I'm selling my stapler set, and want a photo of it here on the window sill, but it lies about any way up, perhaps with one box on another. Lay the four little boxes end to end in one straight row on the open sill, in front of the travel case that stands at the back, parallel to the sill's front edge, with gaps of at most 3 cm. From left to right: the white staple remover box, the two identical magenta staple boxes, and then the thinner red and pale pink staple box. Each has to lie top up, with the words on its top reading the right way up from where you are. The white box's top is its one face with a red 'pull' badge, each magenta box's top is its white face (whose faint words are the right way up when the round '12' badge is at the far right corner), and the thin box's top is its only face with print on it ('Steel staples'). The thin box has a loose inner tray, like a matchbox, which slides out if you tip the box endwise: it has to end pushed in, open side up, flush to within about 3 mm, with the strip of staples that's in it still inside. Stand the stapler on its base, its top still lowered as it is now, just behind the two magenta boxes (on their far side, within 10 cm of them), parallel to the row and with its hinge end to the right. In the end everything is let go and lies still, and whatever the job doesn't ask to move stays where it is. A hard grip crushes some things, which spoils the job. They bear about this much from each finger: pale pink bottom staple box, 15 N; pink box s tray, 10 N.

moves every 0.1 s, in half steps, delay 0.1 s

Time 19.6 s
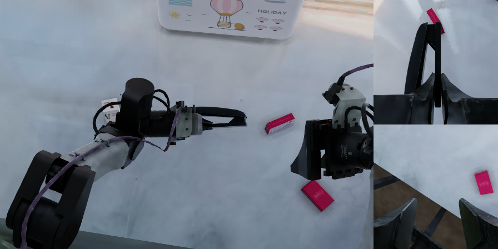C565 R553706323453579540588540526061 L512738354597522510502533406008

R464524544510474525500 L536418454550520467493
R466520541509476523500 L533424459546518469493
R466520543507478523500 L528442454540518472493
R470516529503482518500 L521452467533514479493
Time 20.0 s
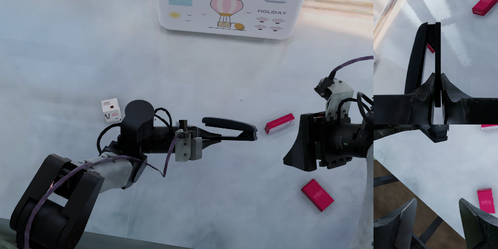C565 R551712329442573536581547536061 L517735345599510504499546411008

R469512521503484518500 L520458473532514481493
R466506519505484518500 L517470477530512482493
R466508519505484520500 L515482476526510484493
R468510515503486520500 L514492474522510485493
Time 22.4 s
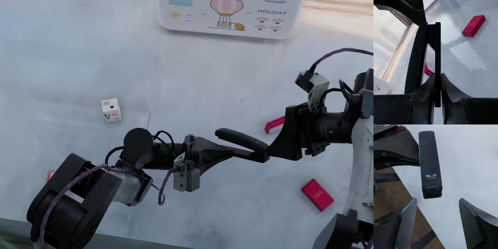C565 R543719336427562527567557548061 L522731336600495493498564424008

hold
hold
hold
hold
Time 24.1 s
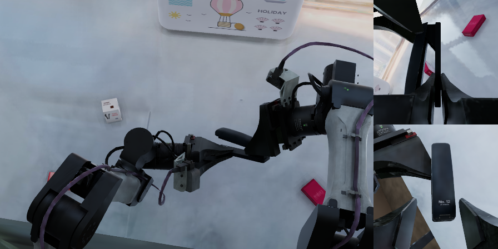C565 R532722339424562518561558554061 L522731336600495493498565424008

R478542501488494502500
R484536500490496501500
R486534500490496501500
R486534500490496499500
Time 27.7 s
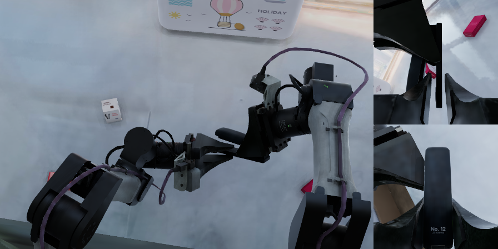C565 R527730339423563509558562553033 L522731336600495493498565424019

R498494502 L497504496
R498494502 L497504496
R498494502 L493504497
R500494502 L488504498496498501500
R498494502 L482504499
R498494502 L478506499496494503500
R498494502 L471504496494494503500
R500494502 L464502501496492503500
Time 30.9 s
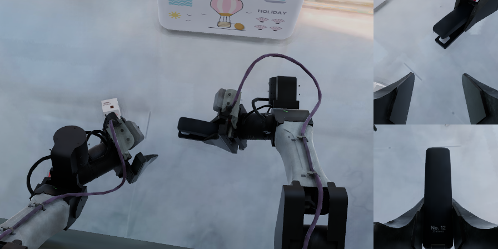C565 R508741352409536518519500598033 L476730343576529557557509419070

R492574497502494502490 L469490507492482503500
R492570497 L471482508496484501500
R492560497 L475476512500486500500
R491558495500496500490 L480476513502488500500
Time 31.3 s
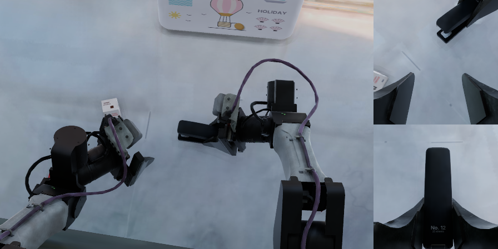C565 R508745353408536517518498598033 L474733342573535559561505421070

R491564493496496501490 L484476512502488500500
R491570493494496501490 L484476514502490500500
R491566493494496501490 L486474514504490499500
R491554495 L486472514504492499500
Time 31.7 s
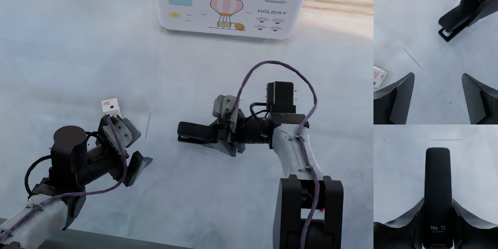C565 R508748352408536516517499599033 L473734342571537560563503423070

R492542497 L486474514506492499500
R492538497 L488472514506494499500
R492538497 L488472514506494499500
R492538497 L488472514506492499500
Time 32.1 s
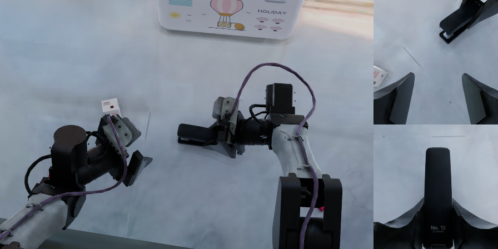C565 R508749352408536516517500599033 L473734342571538560564503423070

R493534497 L490474512506494499500
R496524499 L493480507506496499500
R498510500 L497488505
R500504500
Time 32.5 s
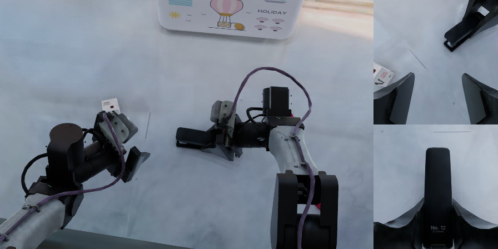C565 R507753352408535514515500599033 L471731344569536562566504425070

R502506498
R501506496
R501506496
R501506496
R501506496
R499504496
R501504496
R501504496
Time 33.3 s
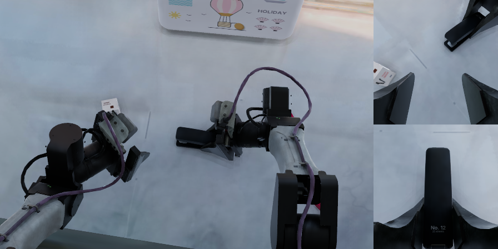C565 R506753352407535515515499599033 L471731344569536563566504425070

R502504498
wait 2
R502504500498502498528
R502502500498502498528
R502502500498502498525
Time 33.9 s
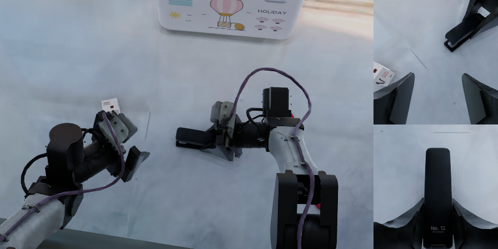C565 R506754352407535514515500599046 L471731344569536563566504425070

hold
hold
hold
hold
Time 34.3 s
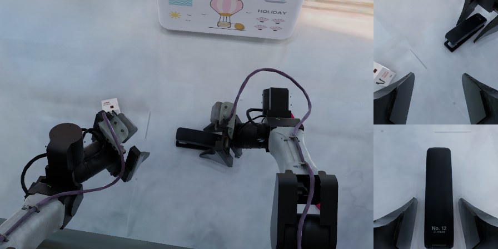C565 R506754352407535514515500599060 L471731344569536563566504425070

R506494501
R508488501502502498500
R514478500504504497500
R520468499506504497500
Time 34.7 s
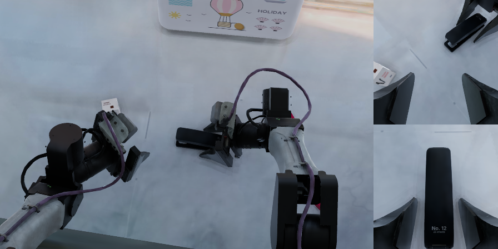C565 R506754352407535514515500599060 L471731344569536563566504425070

R535444493507508495500
R549420491511512494500
R573402486508518485500
R589390485507522479500
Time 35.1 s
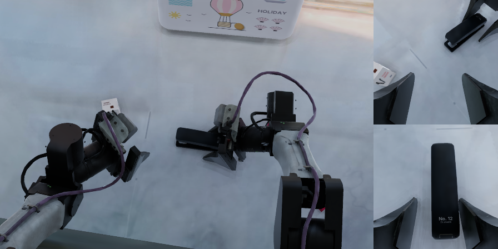C565 R510751349409536517519500598060 L471731344569536563566504425070

R592414477495524468500
R587450461484526462500
R584482450474526457500
R585496443469528456500
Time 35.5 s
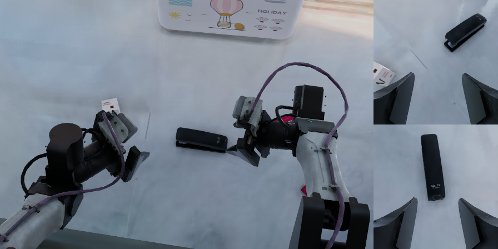C565 R523740348418549529530496595060 L471731344569536563566504425070

R587494443469528456500
R591488443471530456500
R591484445471530456500
R591484443471530456500
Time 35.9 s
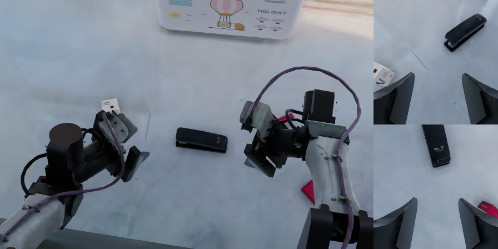C565 R533743343431566530541501591060 L471731344569536563566504425070

R591486443471532456500
R592486440471532456500
R592486438473532455500
R592484438473532455500
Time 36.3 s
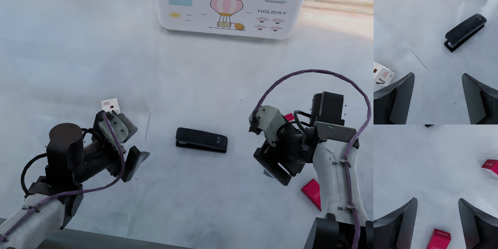C565 R546745336453584528555503584060 L471731344569536563566504425070

R592484438473532455500
R590484441473532455500
R570480452481524466500
R564480454483522468500
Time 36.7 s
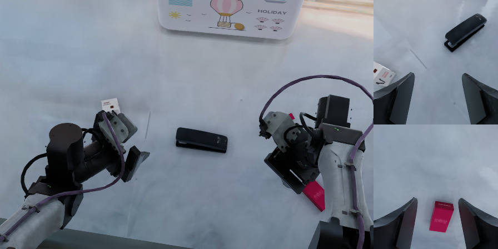C565 R556746331472593523565501576060 L471731344569536563566504425070

R559482457484520472500
R549480461486516476500
R545484463487516478500
R544486465487516478500
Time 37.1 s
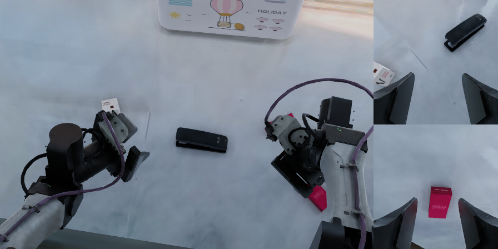C565 R563747327486597518571497570060 L471731344569536563566504425070

R540490466485514480500
R538492466485514482500
R534494467486512484500
R530494469488510488500
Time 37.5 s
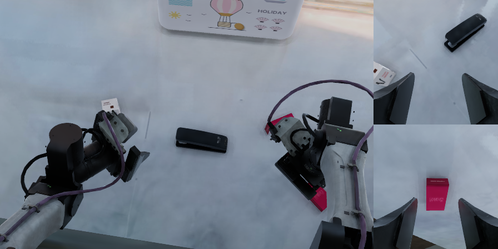C565 R567748325493599515574494567060 L471731344569536563566504425070

R526500470486510488500
R522506471486510488500
R520510471486510490500
R516510473487506492500
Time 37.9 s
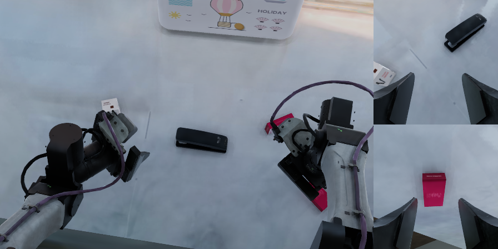C565 R569748324499599514576492564060 L471731344569536563566504425070

R515508478489504494500
R513504480489504494500
R511504480489504495500
R512504482491504495500
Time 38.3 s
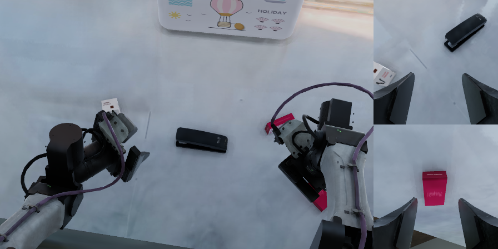C565 R570748323500599512577492563060 L471731344569536563566504425070

R512502482491502495500
R508500485492502497500
R506500485493502497500
R505500489
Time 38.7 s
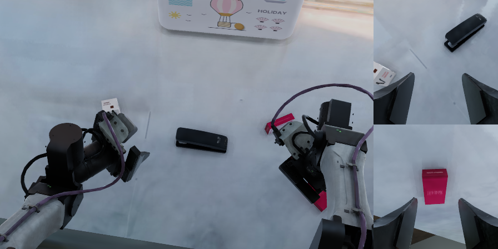C565 R570749322502599510577492563060 L471731344569536563566504425070

R503498495
hold
hold
hold
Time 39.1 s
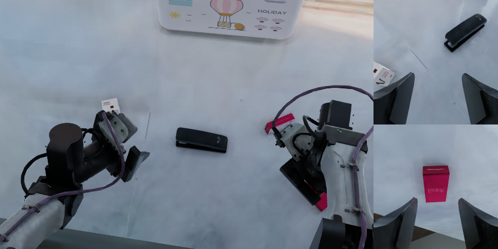C565 R571749321503600508578493563060 L471731344569536563566504425070

hold
R500504500498502502500
R500512498496504503500
R500520498492502503500
R500526500492502503500
R498524502494500503500
R501516508496500503500
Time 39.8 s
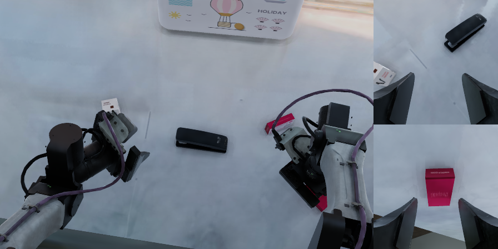C565 R571753319502600503579497562060 L471731344569536563566504425070

R502512512
R502512512498500502500
R502512514
R500508516
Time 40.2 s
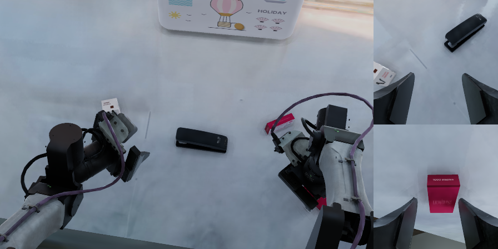C565 R571756318501600500579499562060 L471731344569536563566505425070

R500502516
R501498518
R503498518
R503498518
R500498516
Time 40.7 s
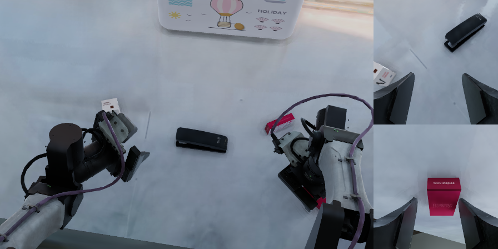C565 R571757318501600499579500562060 L471731344569536563566505425070

R500498514
R499498510
R499500508
R499500506
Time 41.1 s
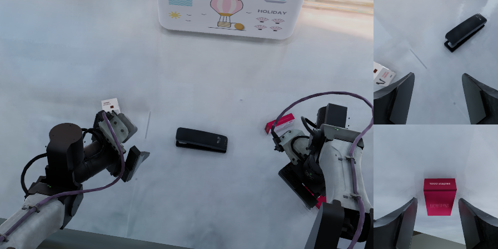C565 R571757320501600500579499562060 L471731344569536563566505425070

R501500506
R501500506
R501500504
hold
hold
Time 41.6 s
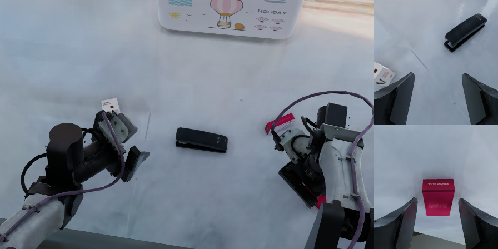C565 R571757320501600501579499562060 L471731344569536563566505425070

hold
hold
hold
R500500500498500500460
R498500500498500500460
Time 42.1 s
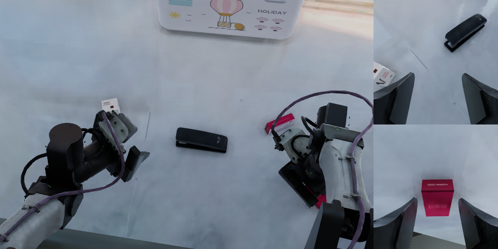C565 R571757320501600501579498562052 L471731344569536563566505425070

R500500500498500500460
R497500496498500500466
R497500496498500500466
R497500496498500500466
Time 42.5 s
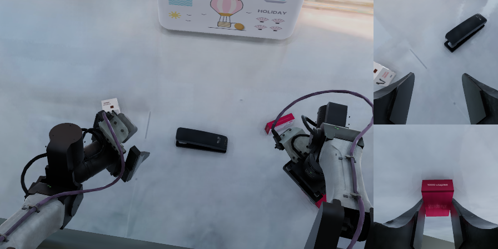C565 R571757321501600501579498562034 L471731344569536563566505425070

R497490496 L501502496493502497518
R497480494502500500490 L505504491489504494518
R492458497508498503490 L508502489478504485511
R488436498515498504490 L510502488469506478500
